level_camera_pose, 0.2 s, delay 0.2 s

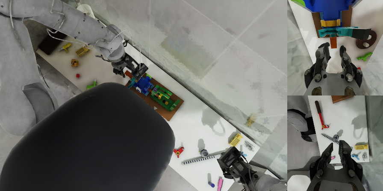R 301 836 -100, -45 81 38, 75 11 65, 17. L -82 925 283, 19 96 -18, -64 -2 -77, 30. Camera 994, 0 98 18, 100 0 0
R575709225455581538575511565017 L480731321519596482436498423030

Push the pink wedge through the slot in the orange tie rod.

R582721211471594515593525528025 L458725322517598488416509447030
